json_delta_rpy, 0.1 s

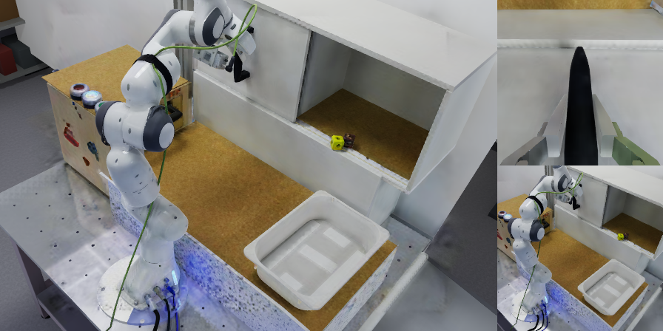R 540 161 422, 53 -1 -85, 0 100 -1, 29. Camera -621 -864 1253, 59 48 -65, 67 -74 7

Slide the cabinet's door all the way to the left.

{"arm": {"position": {"x": -0.1, "y": 2.2, "z": 0.0}, "grip": 0.29}}
